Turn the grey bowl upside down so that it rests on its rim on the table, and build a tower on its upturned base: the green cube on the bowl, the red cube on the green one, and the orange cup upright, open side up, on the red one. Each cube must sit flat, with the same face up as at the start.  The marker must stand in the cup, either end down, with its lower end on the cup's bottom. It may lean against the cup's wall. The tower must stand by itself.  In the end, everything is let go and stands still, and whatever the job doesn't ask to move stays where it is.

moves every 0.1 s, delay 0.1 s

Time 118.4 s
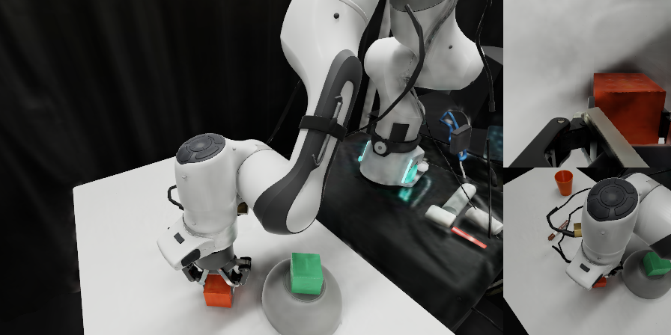C534 R480633329500600500600500493049e554488377

R506461500
R512443501
R526431501
R539426503
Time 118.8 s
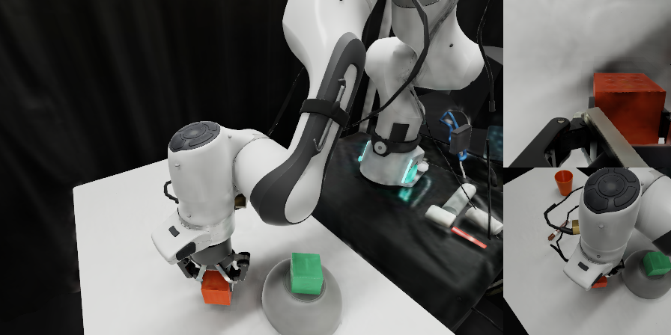C534 R480625327501600499600499493049e556485380

R554431506502501502490
R563437510503502502490
R569446512503502502490
R572453513503502502490
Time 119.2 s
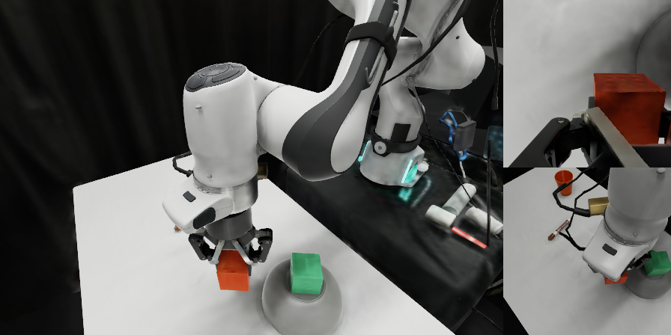C534 R493606323502600498600498494049e567473387

R566464514503502503490
R558472514503502503490
R549480513502502503490
R539485512502502503490
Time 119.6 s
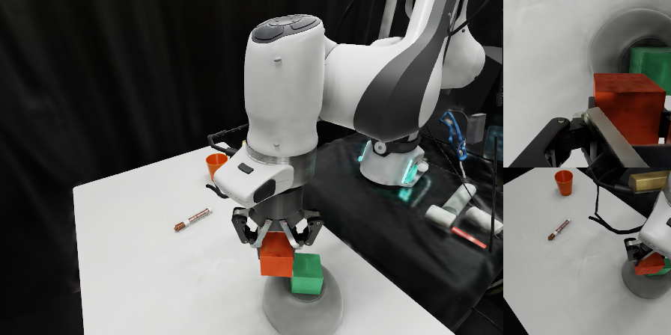C534 R511596323502600499600498494049e578464395

R529496512502502503490
R521503511502502503490
R516508510502502503490
R511509508501502504490
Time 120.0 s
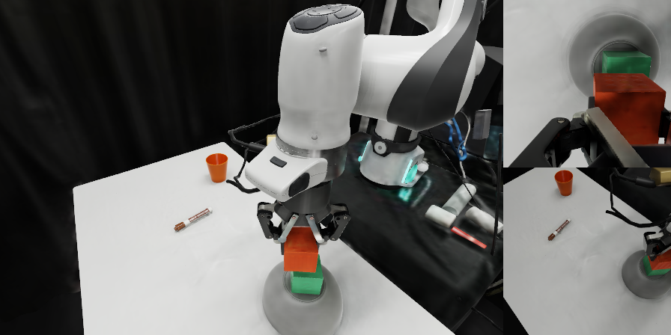C534 R520595324503600500600497493049e582462399

R508508506501501504490
R507507505500501504490
R506507504500501504490
R506507504500502505490
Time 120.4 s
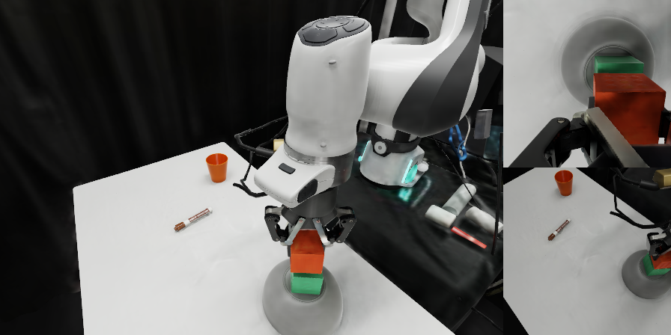C534 R522597325504600500600496493049e582462399

R506507503500502504490
R505506503501502504490
R503504503501501504490
R501502503500501504490
